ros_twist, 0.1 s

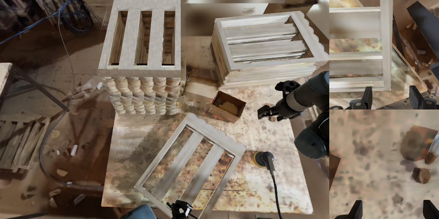R 505 -235 68, 4 6 -100, -7 -100 -6, 82. L 127 218 144, 28 41 -87, -82 57 0, 53. Camera 193 206 832, 41 3 -91, 3 -100 -2

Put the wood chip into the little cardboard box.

right_twist: {linear: {x: 0.039, y: -0.115, z: -0.009}, angular: {x: -0.09, y: 0.12, z: -0.46}}
right_gripper: {position: 0.081}
left_twist: {linear: {x: -0.001, y: 0.001, z: 0.025}, angular: {x: 0.00, y: 0.00, z: 0.00}}
left_gripper: {position: 0.052}
